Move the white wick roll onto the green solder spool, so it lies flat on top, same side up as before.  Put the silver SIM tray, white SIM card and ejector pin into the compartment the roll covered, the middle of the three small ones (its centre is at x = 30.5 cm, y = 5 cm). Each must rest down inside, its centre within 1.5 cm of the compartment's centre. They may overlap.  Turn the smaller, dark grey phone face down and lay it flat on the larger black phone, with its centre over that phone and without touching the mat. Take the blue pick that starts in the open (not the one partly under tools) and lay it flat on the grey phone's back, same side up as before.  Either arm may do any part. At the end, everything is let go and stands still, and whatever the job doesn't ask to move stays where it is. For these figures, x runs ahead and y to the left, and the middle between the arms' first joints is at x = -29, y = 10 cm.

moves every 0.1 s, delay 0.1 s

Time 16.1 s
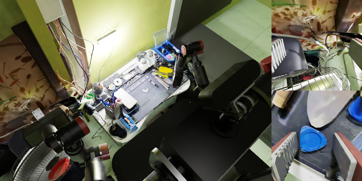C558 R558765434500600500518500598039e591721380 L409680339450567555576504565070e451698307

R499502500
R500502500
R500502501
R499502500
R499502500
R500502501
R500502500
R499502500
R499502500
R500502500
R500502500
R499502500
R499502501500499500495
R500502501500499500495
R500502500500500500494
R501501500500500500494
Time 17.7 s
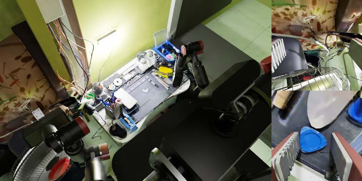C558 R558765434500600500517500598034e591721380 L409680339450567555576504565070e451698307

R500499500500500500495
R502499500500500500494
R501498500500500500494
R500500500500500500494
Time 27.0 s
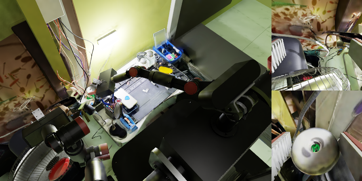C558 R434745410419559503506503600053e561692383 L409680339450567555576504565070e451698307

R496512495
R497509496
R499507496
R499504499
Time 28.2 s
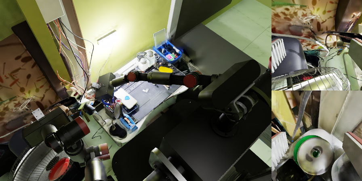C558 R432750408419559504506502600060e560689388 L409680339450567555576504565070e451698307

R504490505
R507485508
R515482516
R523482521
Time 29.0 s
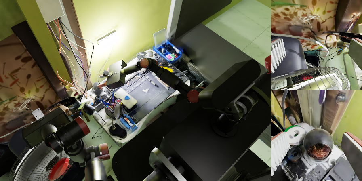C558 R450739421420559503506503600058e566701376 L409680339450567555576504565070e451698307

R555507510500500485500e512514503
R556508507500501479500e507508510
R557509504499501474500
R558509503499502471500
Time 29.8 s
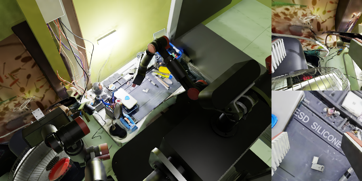C558 R499747425477597504522502598058e567701381 L409680339450567555576504565070e451698307

R531508494496513484500
R520508496497509489500
R509506498499505495500
R502504499
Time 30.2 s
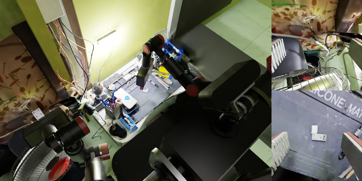C558 R510750423499600500538500592058e565698383 L409680339450567555576504565070e451698307

R500502500
hold
hold
hold
R500506499500501500462
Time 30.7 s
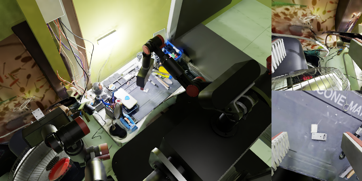C558 R511751423500600500539500592058e565698383 L409680339450567555576504565070e451698307

R499511499500501500462
R498520499499502500472
R498528499499504500484
R499525499
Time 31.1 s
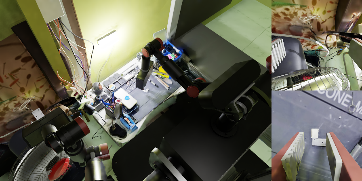C558 R510757422499600500542500591022e566699383 L409680339450567555576504565070e451698307

R499520499
R500513500
R500506500
R500503500
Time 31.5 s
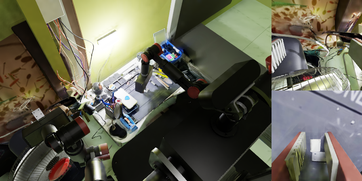C558 R510765422500600500543500590020e567701383 L409680339450567555576504565070e451698307

hold
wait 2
R500500500500501500495
R500500500500501500495
R500501500500500500494
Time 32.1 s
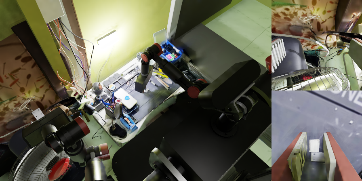C558 R510765422500600500544500590017e567701383 L409680339450567555576504565070e451698307

R499501500500500500494
R499501500500500500495
R500501500500500500495
R500501497499500501495
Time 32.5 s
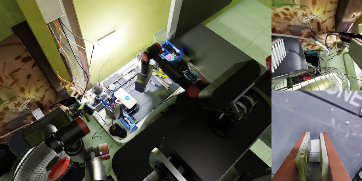C558 R510765423500600501544499590010e567701383 L409680339450567555576504565070e451698307

R500500499500500500495
R500500499500500500495
R500500499500500500507
hold
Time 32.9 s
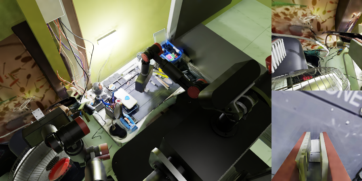C558 R510765423500600501544499590010e567701383 L409680339450567555576504565070e451698307

hold
hold
R499498499
R499496500
R495491501501496501500
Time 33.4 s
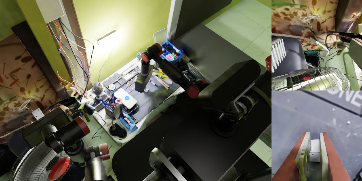C558 R510765423500600501544500590010e567701383 L409680339450567555576504565070e451698307

R491486503502492501500
R482485505505483503500
R475485506507475505500
R471488507509468505500
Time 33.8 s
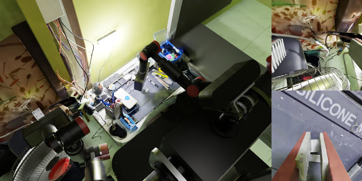C558 R504759424496600505526496597010e565699384 L409680339450567555576504565070e451698307

R469491508510463506500
R467492508510462507500
R467492507511462507500
R467495507509468506500
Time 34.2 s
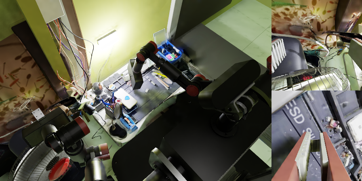C558 R490755427481597514470481593010e565698385 L409680339450567555576504565070e451698307

R466498507507473505500
R469504506505483503500
R472508504503491502500
R480508502502496501500
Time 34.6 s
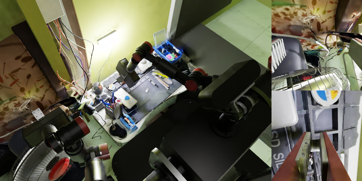C558 R476756429470594515442470576010e563693390 L409680339450567555576504565070e451698307

R487508502
R493507501
R497504501
R499502501
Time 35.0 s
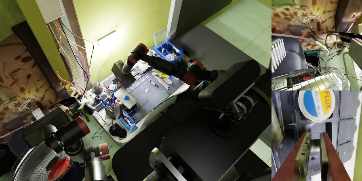C558 R471759430469594515441468574010e561687393 L409680339450567555576504565070e451698307

hold
hold
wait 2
R500501500
R499503500
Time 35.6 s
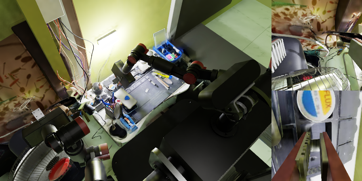C558 R471759430469594515441468574010e560687394 L409680339450567555576504565070e451698307

R498504501
R498504501
R499502500
hold
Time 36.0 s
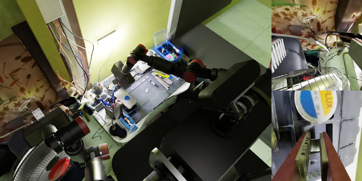C558 R471761430469594515441468574010e560685395 L409680339450567555576504565070e451698307

hold
hold
R500499500500500500514
R501498500500500500505
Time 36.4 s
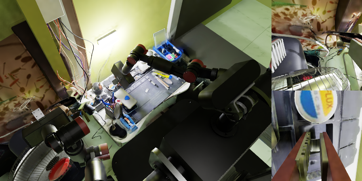C558 R470761431469594515441468574013e560686395 L409680339450567555576504565070e451698307

R505494499499499499500
R508490498
R521489497499496496500
R533488496499493494500
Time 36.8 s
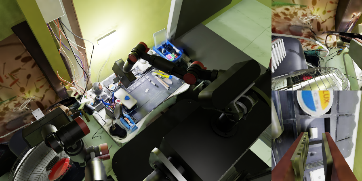C558 R474757431470595514439470573015e561689393 L409680339450567555576504565070e451698307

R546492493497491491500
R555496492496489488500
R559498493496488487500
R559498493497488488500
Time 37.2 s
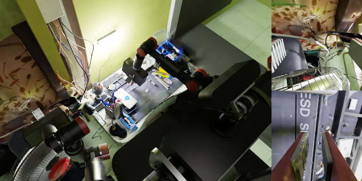C558 R494754427483598506425483563015e566698390 L409680339450567555576504565070e451698307

R550501493497490489500
R541503494497491491500
R527505496498494494500
R515508497499497497500
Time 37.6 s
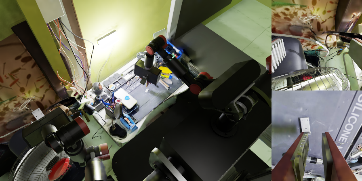C558 R514754425498600501414498552015e572704390 L409680339450567555576504565070e451698307

R506506498
R501504499
R500502499
hold
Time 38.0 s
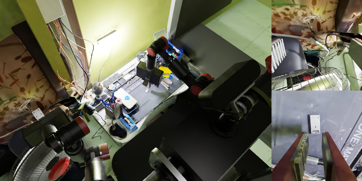C558 R517756424500600500413500550015e573706390 L409680339450567555576504565070e451698307

hold
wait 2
R499504498500499500509
R497507496500498500509
R497513495
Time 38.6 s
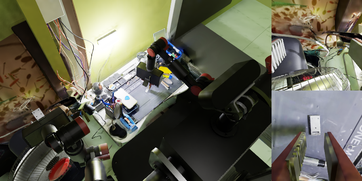C558 R517757424500600500413500549022e573706390 L409680339450567555576504565070e451698307

R497517495500498500500
R499516498
R501512500
R501508500
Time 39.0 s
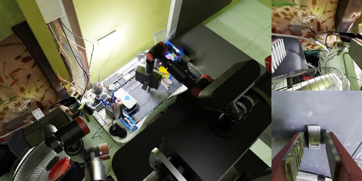C558 R516764422499600500412500547023e574707388 L409680339450567555576504565070e451698307

R500505500
hold
hold
hold
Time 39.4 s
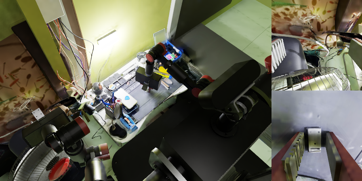C558 R516765422500600500412500547024e574708388 L409680339450567555576504565070e451698307

hold
R500501500501500500495
R500502500501500500495
R502503500500500499494
R501500501500500500494
R503502500499500499494
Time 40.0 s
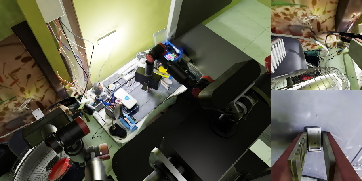C558 R515765422499600501412499547016e574708388 L409680339450567555576504565070e451698307

R501500500500500500495
R500501500500500500495
R500501500500500500495
R500500500500500500495
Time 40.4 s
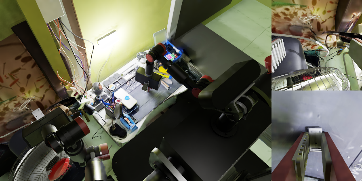C558 R516765422500600501412499547013e574708388 L409680339450567555576504565070e451698307

R500500500500500500507
R500498500
R499496500
R493491502500501501500
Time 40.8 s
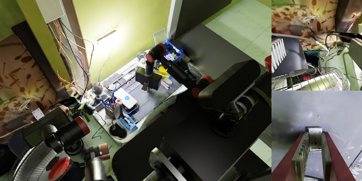C558 R516765422500600500412500547013e574708388 L409680339450567555576504565070e451698307

R487486504501503503500
R472485507502508508500
R460485510503511512500
R450487513504514515500
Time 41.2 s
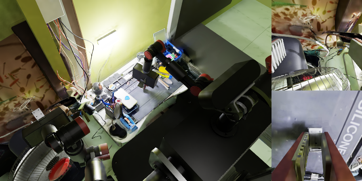C558 R507759425492600503417491555013e572705389 L409680339450567555576504565070e451698307

R444490514504517517500
R446494512503515515500
R449497511503512512500
R458502509503507508500
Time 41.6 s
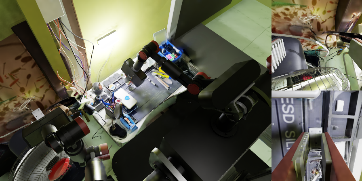C558 R484756430471595513436471571013e567699389 L409680339450567555576504565070e451698307

R466507505502503504500
R478509503
R486508502
R493506502
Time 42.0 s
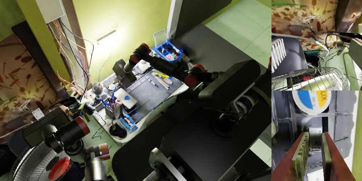C558 R471759432467593516441466573013e562690393 L409680339450567555576504565070e451698307

R497503501
hold
hold
hold
